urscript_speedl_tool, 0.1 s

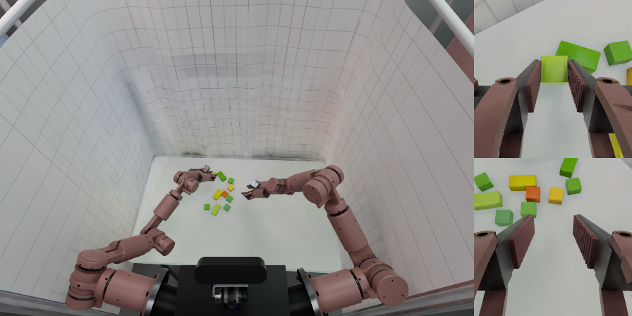R 33 1229 624, -50 78 36, 58 -1 81, 40. L -149 1288 754, 35 79 50, 82 0 -57, 27. Camera 1340, -1 83 55, 100 1 0

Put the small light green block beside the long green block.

speedl(in_tool([0.000, 0.000, 0.000, 0.00, 0.00, 0.00]), a=5) # right
rq_move(128) # right
speedl(in_tool([-0.070, 0.000, 0.101, 0.00, 0.00, 0.00]), a=5) # left
rq_move(205) # left
